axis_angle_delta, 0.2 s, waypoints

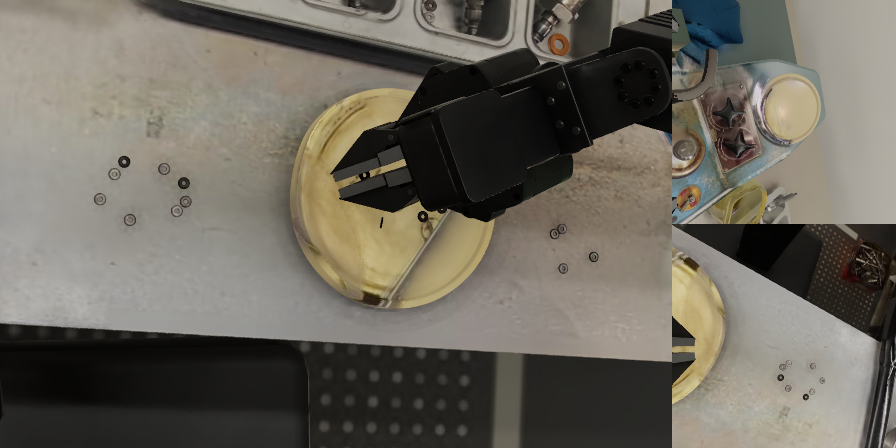R 233 -71 38, -14 41 -90, 94 34 1, 5. L 258 428 308, 75 -33 -57, -41 -91 0, 107. Camera 145 210 699, 8 -37 -93, -3 -93 36

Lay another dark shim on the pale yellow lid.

right position: -0.1 0.0 -0.1; rotation: 0.46 0.37 0.81 0.2; gripper: 0.1
